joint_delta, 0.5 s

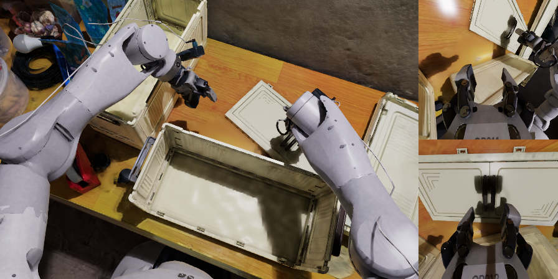R joints -6 -81 -26 -43 47 51 38, 604 -130 76, 26 -6 -96, -41 -91 -5, 58. L joints 24 -60 -25 -51 -21 14 -73, 560 156 188, 8 -61 -79, 9 -78 62, 58. Camera 182 6 938, 33 12 -93, 35 -94 0

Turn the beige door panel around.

R439435471642485442535499 L500500500500500500500499
